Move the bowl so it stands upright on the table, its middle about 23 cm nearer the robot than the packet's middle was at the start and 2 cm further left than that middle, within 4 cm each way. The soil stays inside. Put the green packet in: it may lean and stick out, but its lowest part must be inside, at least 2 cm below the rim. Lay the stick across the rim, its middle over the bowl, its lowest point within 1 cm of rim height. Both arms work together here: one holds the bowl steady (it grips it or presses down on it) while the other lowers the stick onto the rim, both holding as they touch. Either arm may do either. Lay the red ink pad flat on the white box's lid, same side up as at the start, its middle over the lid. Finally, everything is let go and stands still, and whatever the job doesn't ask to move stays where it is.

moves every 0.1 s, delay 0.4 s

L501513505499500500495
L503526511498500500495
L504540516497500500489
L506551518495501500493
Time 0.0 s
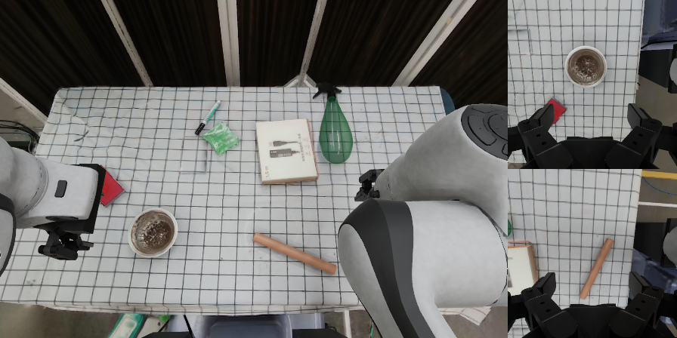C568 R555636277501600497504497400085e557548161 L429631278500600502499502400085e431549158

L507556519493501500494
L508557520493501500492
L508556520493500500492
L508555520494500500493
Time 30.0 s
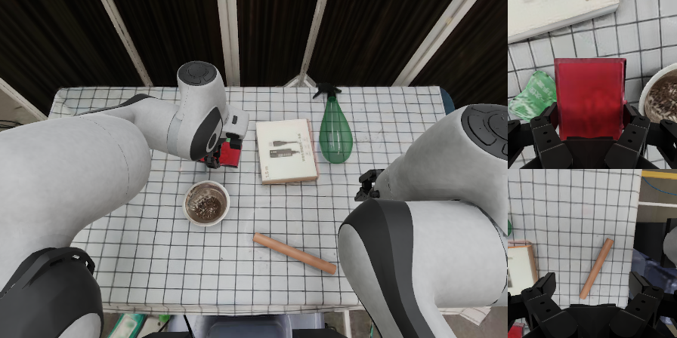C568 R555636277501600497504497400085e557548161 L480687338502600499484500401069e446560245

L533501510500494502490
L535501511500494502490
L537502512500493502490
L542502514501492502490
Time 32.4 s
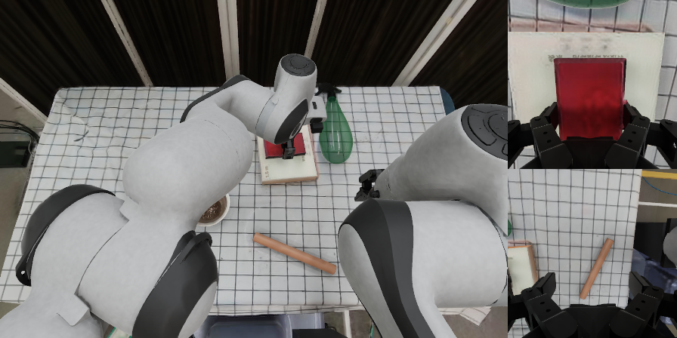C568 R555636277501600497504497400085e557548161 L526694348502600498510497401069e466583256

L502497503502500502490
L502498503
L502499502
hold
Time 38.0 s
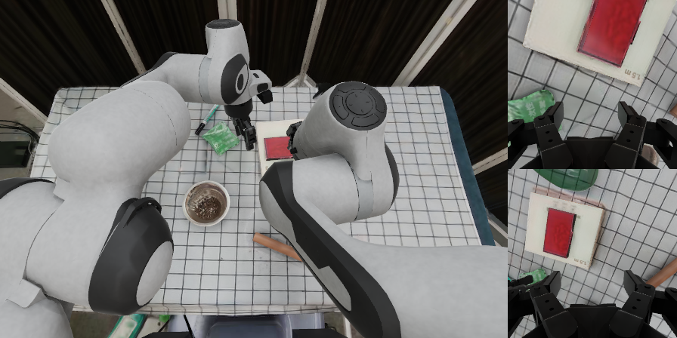C568 R527654317495598520534521408073e554541202 L495687348513595470544468416061e452581261

R470520543505491504495 L480493490490490489494
R475517536504493503500 L485493491492492490500
R474519538504492503500 L483493492492491490494
R473520540505492504500 L482493491491491489494
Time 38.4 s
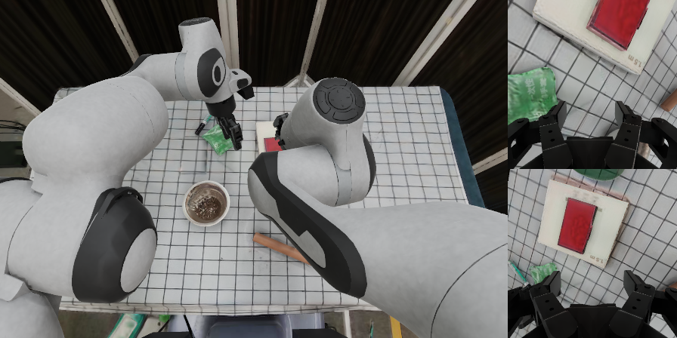C568 R521659326491597524540526412071e552542212 L487686346520591464550459424054e446581262

R470520544506491505500 L480492491490490488494
R475518537505493504500 L485493493492492489500
R475519538504492504495 L485496494493493489495
R475520541505492504495 L487499495494493489500
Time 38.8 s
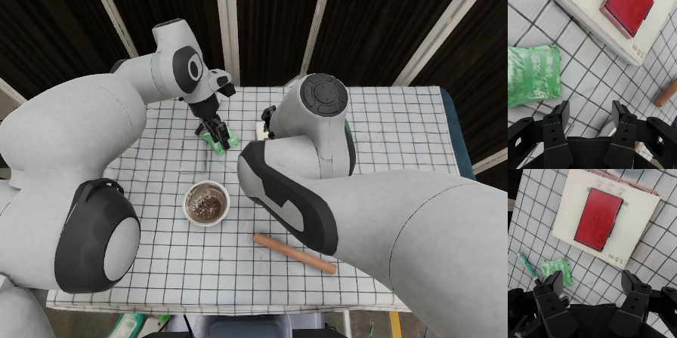C568 R514663335487595527545530416068e549545223 L479687345528587459555451433047e441581263

R473520545506491504495 L487501495494493488500
R478517539505493504500 L491501496495494489500
R477519540505493505500 L496505498497497490500
R476519541505493505500 L501508499499499491500
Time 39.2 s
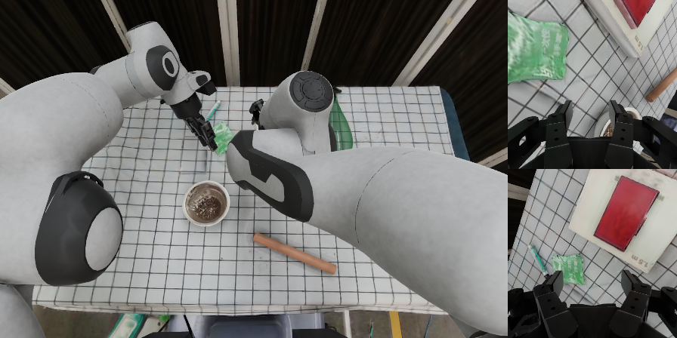C568 R506668345481593530551536422064e547550233 L469686343538581456559442443039e435581264

R473520545506492505500 L505511499499501492500
R478517538505493505500 L507508500500501493500
R476519540505493505495 L508504501501501493500
R475520542505493506495 L508500503501501493500
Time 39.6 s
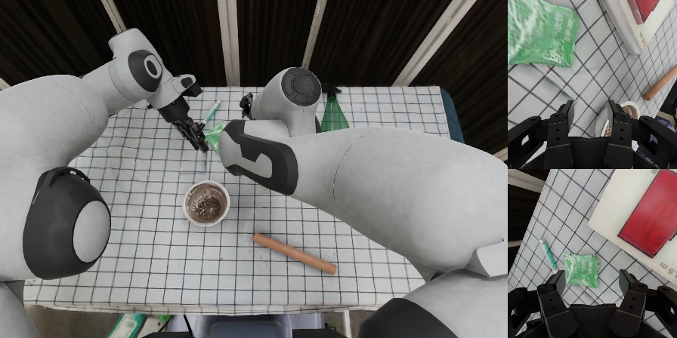C568 R501672353476592533555540427063e546555242 L464688342543578455560438449039e432582265

R474520544505492506495 L508497504502501493500
R479515536504494505500 L508497504502500493500
R482516533504495505500 L508497504502500493500
R484516529504496505500 L506498504501500495500
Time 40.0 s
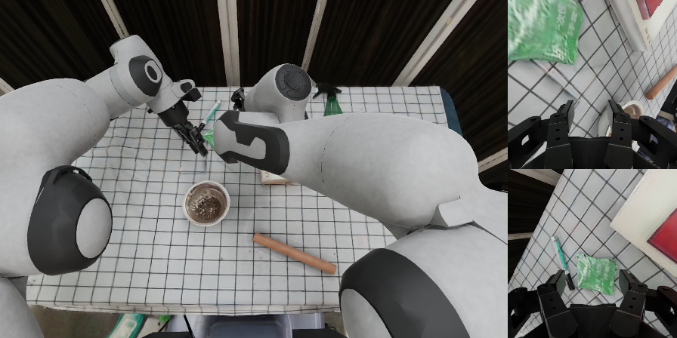C568 R494677362471589534559545433061e546562250 L464691341544577454559437450039e431584266

R485515527504496504500 L503499503501500497500
R486514525504496504500 L501500502
R489511521503497503500
R491511517503498503500
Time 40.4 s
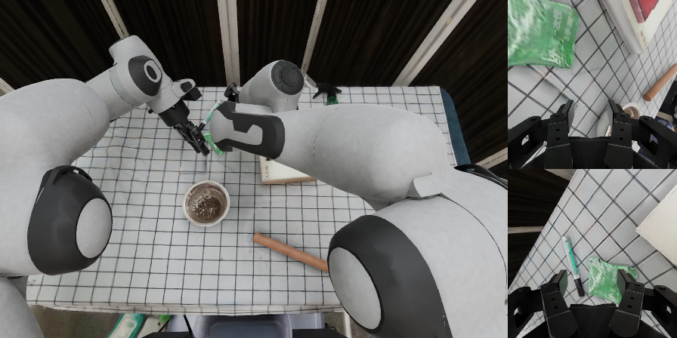C568 R489682370466587535562548438058e546570258 L465691342546576455557435449039e431584266

R494510514502499502500
R495510512502499502500
R495510511502499502500
R495510511502499502500
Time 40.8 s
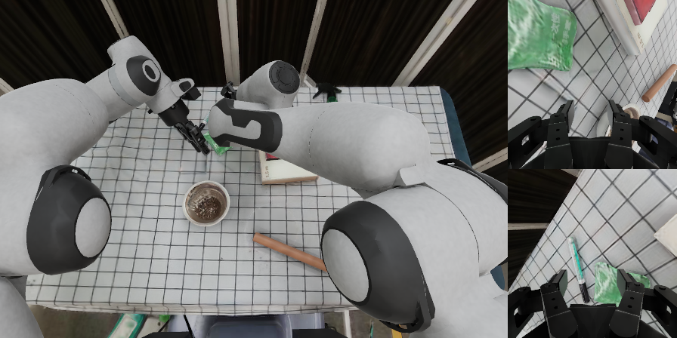C568 R486686374463586535562551440058e546576262 L466691342548576455555435449039e431584266

R495511511502499502500
R496509510502499501500
R496506510503499501500
R496503509503499501500
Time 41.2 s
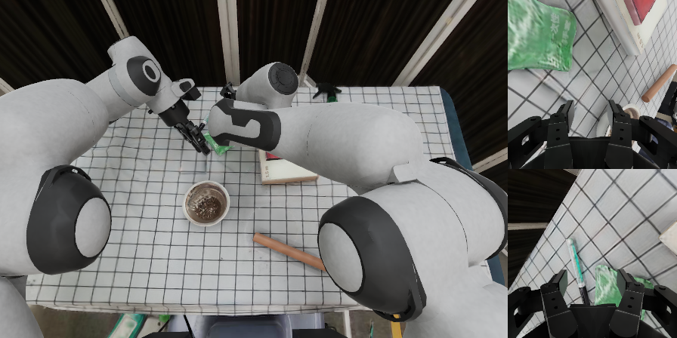C568 R485688375463586535562551440058e546578264 L466691342548575455555434449039e431584266

R496502508503499501500
R496501508
R496501507
R497502507
